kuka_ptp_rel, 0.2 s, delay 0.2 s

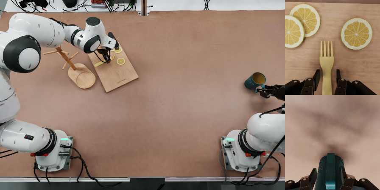R joints -22 1 -22 -163 91 145 27, 316 -714 68, 56 23 -80, -38 92 -1, 52. L joints -14 34 -11 -113 14 146 26, 548 268 30, -1 0 -100, -88 -48 1, 36. Camera -93 14 1041, 35 1 -94, 0 -100 -1

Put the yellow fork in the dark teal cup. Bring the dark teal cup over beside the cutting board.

R: PTP_REL {A1 -0.22, A2 0.13, A3 0.11, A4 0.04, A5 -0.14, A6 -0.28, A7 0.02}
R: GRIP(12.1)
L: PTP_REL {A1 -0.14, A2 -0.15, A3 0.10, A4 -0.33, A5 0.36, A6 0.50, A7 -0.68}
L: GRIP(0.0)
